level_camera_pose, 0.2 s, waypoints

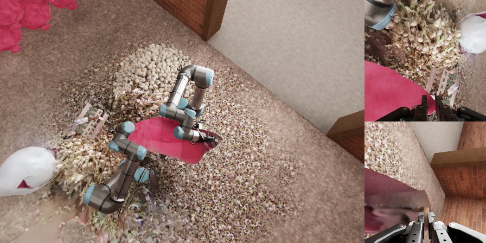R 233 1273 197, 84 53 -8, 53 -85 -4, 9. L -490 1347 263, -55 84 5, -83 -55 8, 15. Camera 1927, 0 97 25, 100 0 0
R558818299584553492553415496009 L377837316445584505417445508015

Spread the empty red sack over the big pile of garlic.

R552822300584553492553415496000 L370832318446584504416446507000
